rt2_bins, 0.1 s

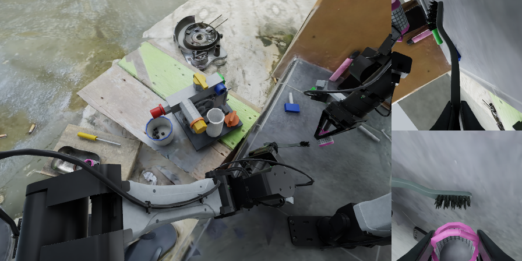R 242 -350 228, -36 34 -87, 28 -85 -45, 35. L 207 -212 216, 70 -61 -37, 0 52 -85, 7. Camera 54 0 692, 39 0 -92, 0 -100 0

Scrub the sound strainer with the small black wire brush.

0 128 128 128 128 128 128 255 128 128 128 127 128 128 255
